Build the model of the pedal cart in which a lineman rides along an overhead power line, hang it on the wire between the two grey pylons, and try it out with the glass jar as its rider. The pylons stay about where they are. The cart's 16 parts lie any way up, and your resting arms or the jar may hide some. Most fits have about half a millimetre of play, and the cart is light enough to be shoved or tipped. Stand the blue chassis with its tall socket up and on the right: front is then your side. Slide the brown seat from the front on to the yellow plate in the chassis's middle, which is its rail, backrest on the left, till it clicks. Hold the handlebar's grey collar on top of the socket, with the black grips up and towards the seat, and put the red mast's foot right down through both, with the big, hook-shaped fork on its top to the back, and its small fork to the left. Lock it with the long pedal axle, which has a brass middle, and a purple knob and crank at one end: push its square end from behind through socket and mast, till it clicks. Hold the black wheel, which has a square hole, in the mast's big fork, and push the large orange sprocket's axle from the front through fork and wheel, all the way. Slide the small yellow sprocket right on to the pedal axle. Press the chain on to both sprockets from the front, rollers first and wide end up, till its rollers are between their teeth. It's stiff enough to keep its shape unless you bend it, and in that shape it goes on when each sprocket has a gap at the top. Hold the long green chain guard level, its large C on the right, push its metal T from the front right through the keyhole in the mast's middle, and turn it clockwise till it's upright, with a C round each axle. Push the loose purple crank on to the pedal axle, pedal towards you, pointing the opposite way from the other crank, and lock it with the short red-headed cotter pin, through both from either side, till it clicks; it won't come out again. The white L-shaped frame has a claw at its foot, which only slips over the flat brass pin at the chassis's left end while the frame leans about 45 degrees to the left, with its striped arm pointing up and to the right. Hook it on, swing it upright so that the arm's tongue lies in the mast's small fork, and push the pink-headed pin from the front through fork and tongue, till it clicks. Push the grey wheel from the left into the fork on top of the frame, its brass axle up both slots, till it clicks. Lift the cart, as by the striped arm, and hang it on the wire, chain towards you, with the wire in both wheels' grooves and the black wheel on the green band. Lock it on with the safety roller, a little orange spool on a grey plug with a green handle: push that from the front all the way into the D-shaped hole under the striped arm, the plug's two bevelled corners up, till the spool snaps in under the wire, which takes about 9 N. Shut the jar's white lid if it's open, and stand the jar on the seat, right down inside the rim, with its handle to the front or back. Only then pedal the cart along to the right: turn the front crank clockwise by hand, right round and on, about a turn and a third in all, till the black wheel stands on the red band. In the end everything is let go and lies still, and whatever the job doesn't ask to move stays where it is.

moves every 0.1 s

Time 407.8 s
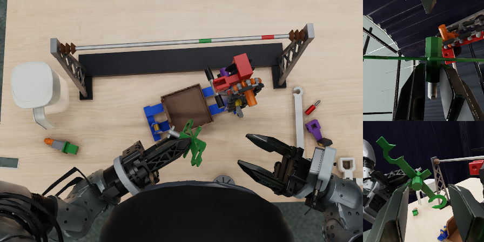C579 R523653271413473541534527590038e571635222 L504654276585484550490588546014e437628250

L517489503506503496490
L515490502505502496490
L513490502504502497490
L511491502504502497490
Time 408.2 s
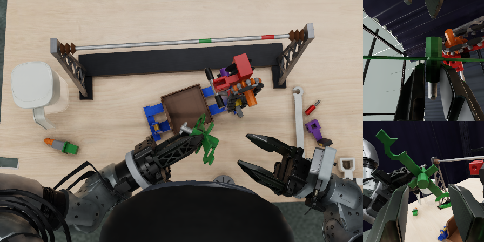C579 R523653271413473541534527590038e571635222 L508653277585480548492587549014e440630251

L509492501503502498490
L509492500503502497490
L510491500503502497490
L511491500503502497490
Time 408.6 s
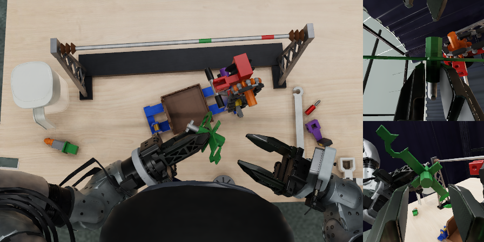C579 R523653271413473541534527590038e571635222 L511652278586479547494586551014e441630252

L508491500503502497490
L505492499502501498490
L504493499502501498490
L504493499502501498490
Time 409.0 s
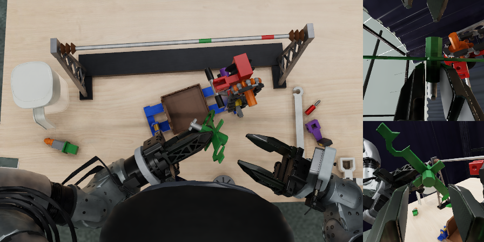C579 R523653271413473541534527590038e571635222 L512652278586478547494585552014e442630253

L504493498502501497490
L504493498502501497490
L503493498502501497490
L503493498501501498490
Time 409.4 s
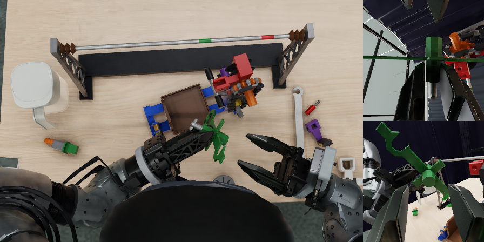C579 R523653271413473541534527590038e571635222 L512652278586478546494585552014e442631253

L503494498
L503494498
L503493498501502498490
L503493498501502498490
